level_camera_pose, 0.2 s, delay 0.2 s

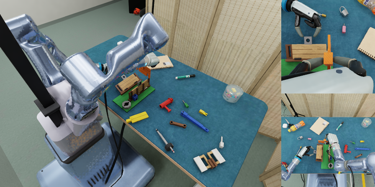R 15 594 802, -47 76 46, 69 -1 72, 17, tips -6 77 132, -4 118 139, -12 86 85, -30 85 81, -49 91 78. L -127 714 830, 68 35 -64, 69 0 73, 40, tips -8 64 135, -6 126 143, 5 86 86, 23 87 81, 41 93 79. Camera 780, 0 73 68, 100 0 0
R504648451453576546569499572017t500500500i500500500m500500500r500500500l500500500 L468678457568535436569500573040t500500500i500500500m500500500r500500500l500500500

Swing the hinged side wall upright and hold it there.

R504648451453576545569499572000t500499500 L470679456568535436569500573045
